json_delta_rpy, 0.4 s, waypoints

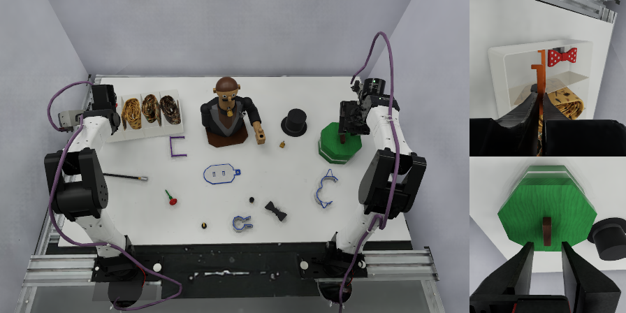R 412 -394 124, 49 -6 -87, 10 100 -1, 36. L 459 423 116, 46 58 -68, 77 12 63, 5. Camera -170 17 962, 50 -3 -87, -2 -100 3

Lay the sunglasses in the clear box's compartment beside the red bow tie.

{"right": {"position": {"x": 0.1, "y": 0.0, "z": 0.1}}, "left": {"position": {"x": 7.8, "y": -2.1, "z": -17.2}, "rotation": {"roll": 0.5, "pitch": -3.2, "yaw": 0.3}, "grip": 0.00}}
